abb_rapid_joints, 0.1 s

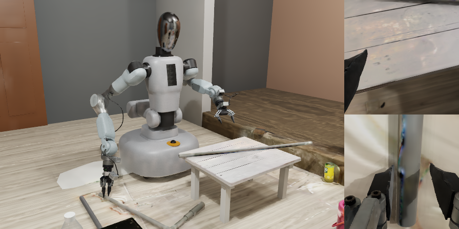R joints -99 56 34 84 2 -29 -8, 145 -515 29, 28 -23 -93, 32 -89 32, 35. L joints 123 -65 -69 -135 -33 26 23, 288 336 403, 76 -20 -62, -25 -97 1, 92. Camera 1815 -1054 1014, -82 50 -26, 52 85 0
T_ROB_R: MoveAbsJ [-99.1,56.4,34.5,84.5,2.0,-29.1,-8.1], vmax, fine, tool0;
T_ROB_R: g_MoveTo 34.9;
T_ROB_L: MoveAbsJ [122.8,-65.5,-69.4,-135.0,-33.1,26.5,23.4], vmax, fine, tool0;
T_ROB_L: g_MoveTo 92.2;

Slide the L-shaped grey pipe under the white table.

T_ROB_R: MoveAbsJ [-98.0,56.7,33.8,83.0,1.7,-28.5,-8.0], vmax, fine, tool0;
T_ROB_R: g_MoveTo 27.8;
